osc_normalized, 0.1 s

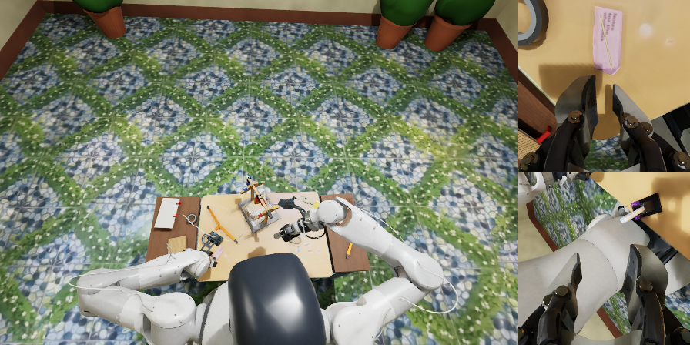R 296 -67 294, -19 71 -68, 29 -62 -73, 42. L 243 227 43, 23 -12 -96, -48 -87 0, 13. Camera 40 28 1324, 46 -1 -89, 3 -100 2

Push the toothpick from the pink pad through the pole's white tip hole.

[0.000, 0.000, 0.000, 0.000, 0.000, 0.000, 0.33, 0.003, -0.006, -0.014, 0.001, 0.009, 0.027, 0.85]
